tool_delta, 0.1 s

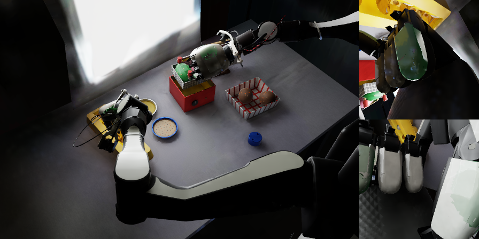R 75 775 834, -10 97 24, 88 -2 47, 18, tips 37 93 77, 40 49 81, 23 72 13, 39 70 2, 56 70 -11. L -134 850 625, 53 84 12, -63 30 72, 0, tips 26 -86 71, 23 -59 74, 15 -74 14, 32 -74 2, 48 -75 -9. Camera 959, 0 78 63, 100 0 0

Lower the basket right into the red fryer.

R488499496500500499482t500500500i500500500 L500500500500500500500
